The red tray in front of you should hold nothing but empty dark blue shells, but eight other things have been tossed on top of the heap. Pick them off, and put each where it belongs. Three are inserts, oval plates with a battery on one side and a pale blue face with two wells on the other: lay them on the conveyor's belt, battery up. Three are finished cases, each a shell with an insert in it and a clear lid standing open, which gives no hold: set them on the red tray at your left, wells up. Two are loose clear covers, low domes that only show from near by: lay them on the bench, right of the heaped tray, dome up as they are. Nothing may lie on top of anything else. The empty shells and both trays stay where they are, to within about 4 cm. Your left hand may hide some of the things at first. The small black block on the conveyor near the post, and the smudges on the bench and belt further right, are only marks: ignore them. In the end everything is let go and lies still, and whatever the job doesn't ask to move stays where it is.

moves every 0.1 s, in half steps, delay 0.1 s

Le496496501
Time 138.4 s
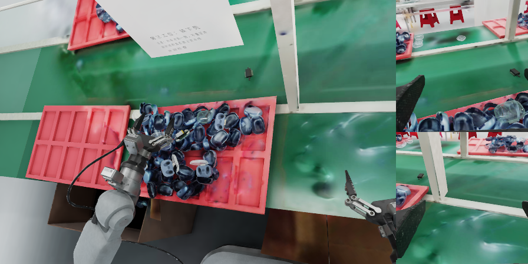C563 R539668277488529595599501512101e526673121 L410660326529524593595501470100e329676193

L504504497496504503500e483484505
L505508493493510505500e465464511
L504508489491514508500e450444516
L501510485489514508500e441426520
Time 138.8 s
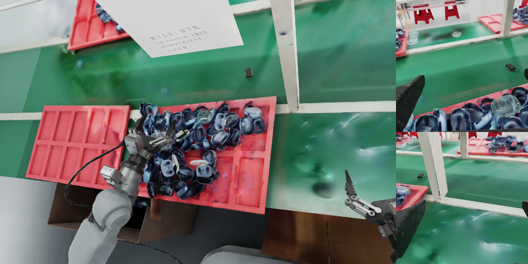C563 R539668277488529595599501512101e526673121 L412662324533529590594501465100e325670195

L497510482486516511500e435408523
L493514475482518514500e433388523
L484512472481516516500e437370521
L477510468477514517500e445356519
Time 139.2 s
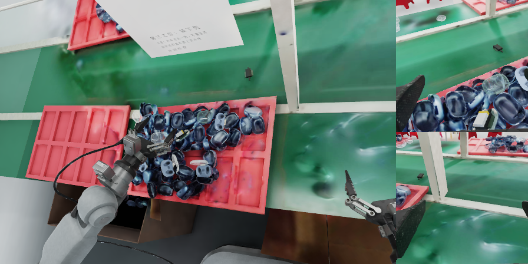C563 R539668277488529595599501512101e526673121 L411665320541542581589502454100e312650199

L470506463475510517500e456344513
L462504461475508517500e469336506
L459500457473504518500e485330497
L453494458473500518500e501330494
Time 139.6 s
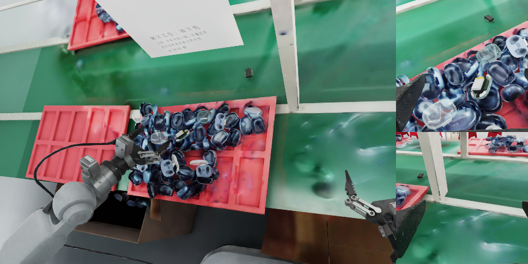C563 R539668277488529595599501512101e526673121 L406667311541562567585501447100e304618201

L447486457474496515500e515316483
L451482461479494516500e531338482
L456480462480488512500e540362476
L461476465482488512500e548374474
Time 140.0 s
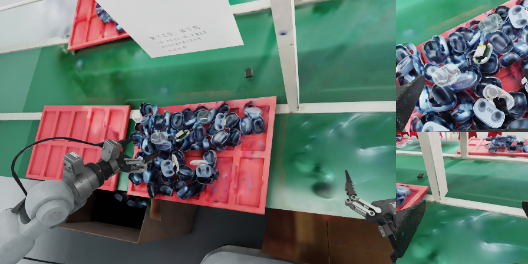C563 R539668277488529595599501512101e526673121 L396665302532577555587499451100e308585198

L467476468485488509500e552392474
L473476475489488506500e550410474
L480480480491490506500e545430479
L485486487493492505500e534450485
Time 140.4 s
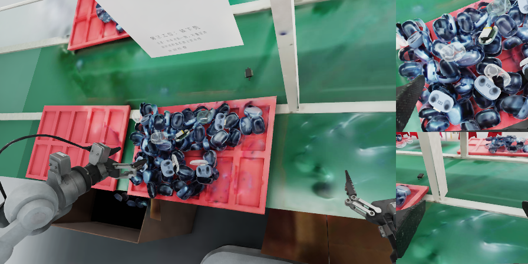C563 R539668277488529595599501512101e526673121 L390661296523584549591499459100e317564193

L493490493496496503500e521472492
L498494498e509488496
L498498500
hold
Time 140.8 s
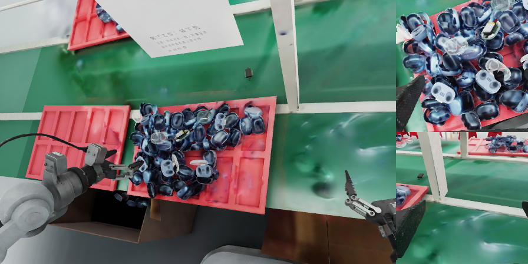C563 R539668277488529595599501512101e526673121 L389659294521586548592499461100e321558191

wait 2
L504502501
L511504504
L527510513497500496500e536460538
L540516519e548452556
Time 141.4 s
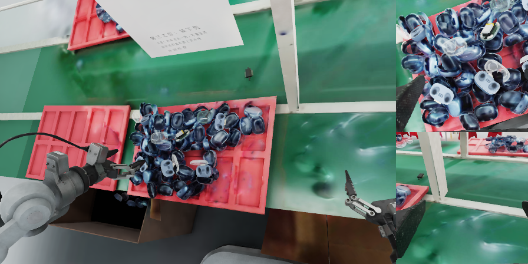C563 R539668277488529595599501512101e526673121 L390660295522585547592498462100e322557194

L545524524496498499500
L556528524495498495500
L558526527495500495465
L558528527495500495465
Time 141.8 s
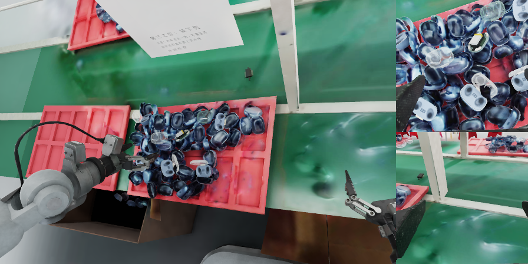C563 R539668277488529595599501512101e526673121 L400664300524586545593494463096e330551207

L559526529495500495474
L560528527495500495492
L561526529497498494500
L560528527495498495500
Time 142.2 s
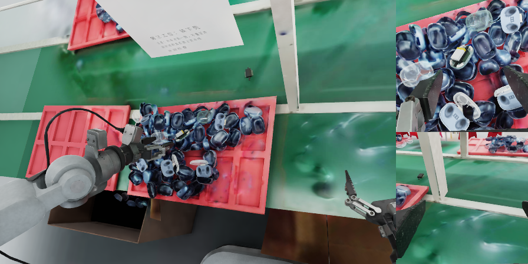C563 R539668277488529595599501512101e526673121 L412669306527586543593488465066e337551222

L560528527495500495500
L561526531496500493500e523528567
L561526529496500493500e517536564
L561526529495498493500
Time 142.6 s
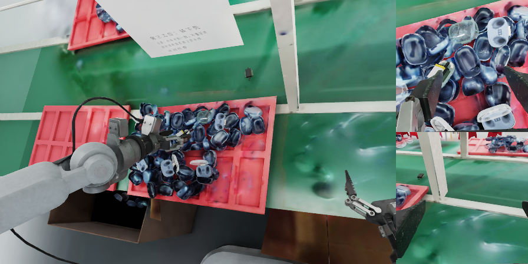C563 R539668277488529595599501512101e526673121 L424675312530586540592483466066e344553235

L538516517
L532512516499500496500
L536514517e499536535
L538516515497500496500e495542538
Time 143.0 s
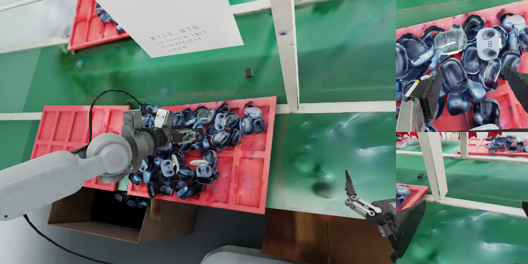C563 R539668277488529595599501512101e526673121 L432678316532586539592480467066e348557243

L526508507
L518506509
L520508508498498498500e494528520
L520508508e488536521
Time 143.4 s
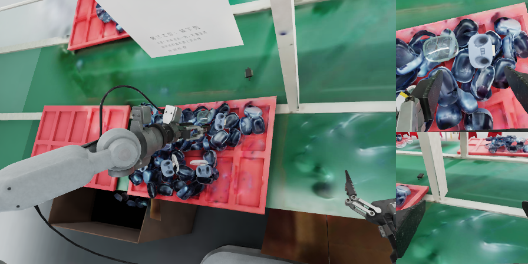C563 R539668277488529595599501512101e526673121 L437680318534586538592478468066e348563248

L520504508
L516504507499500496500
L511504506e490524510
L511504506e488528513
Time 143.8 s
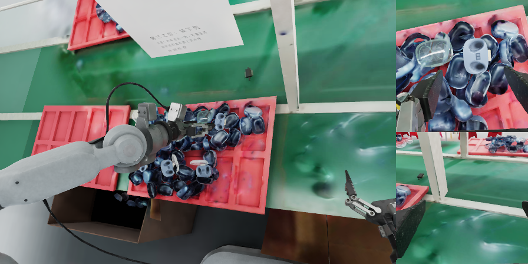C563 R539668277488529595599501512101e526673121 L440682319535586537592477468066e347567252

L513504506
L511502504500498498500
L504500501
Le490514502
